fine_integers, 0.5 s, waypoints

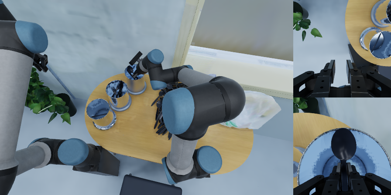R 507 73 147, 25 43 -86, 87 -49 0, 8. L 300 439 441, -2 0 -100, -18 -98 0, 20. Camera -109 -30 975, 48 2 -88, 5 -100 1
50725,7269,14724,-24261,-14123,-6580,822,30010,43948,44149,31268,-2853,-377,1976

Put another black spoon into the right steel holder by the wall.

50743,7170,14918,-24267,-14116,-6567,2424,30005,43951,44160,31274,-2858,-348,1977
